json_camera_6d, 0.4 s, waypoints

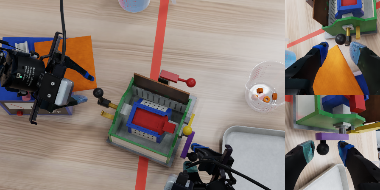R 93 114 864, -34 -53 77, 28 -84 -46, 34. L -101 -12 834, 80 19 57, -32 94 13, 33. Camera 913, 0 -33 -94
{"right": {"position": [0.093, 0.114, 0.864], "rotation": [-0.896, -0.060, -0.439, 0.281, -0.844, -0.458], "gripper": 0.034}, "left": {"position": [-0.101, -0.012, 0.834], "rotation": [0.514, 0.287, -0.808, -0.321, 0.938, 0.129], "gripper": 0.033}}

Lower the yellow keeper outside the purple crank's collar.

{"right": {"position": [0.105, 0.105, 0.806], "rotation": [-0.894, -0.074, -0.442, 0.279, -0.863, -0.421], "gripper": 0.035}, "left": {"position": [-0.101, -0.012, 0.834], "rotation": [0.514, 0.287, -0.808, -0.320, 0.939, 0.129], "gripper": 0.032}}
